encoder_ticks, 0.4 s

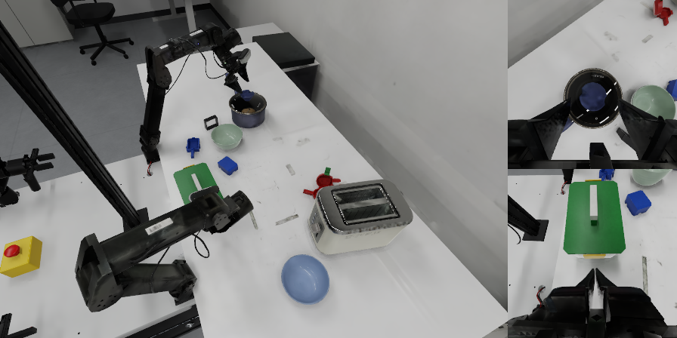R joints 17 63 49 -67 -33 -75, 149 -162 84, -5 57 -82, 100 7 -2, 0. L joints 14 115 122 -76 25 51, 456 345 177, 41 -32 -85, -65 -76 -2, 81. Camera 123 -568 798, 24 58 -78, 92 -39 0
2239,2763,2604,1286,1673,1198,0,2207,3358,3438,1186,2330,2627,81

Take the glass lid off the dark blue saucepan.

2239,2763,2604,1286,1673,1198,0,2209,3360,3435,1176,2324,2626,82
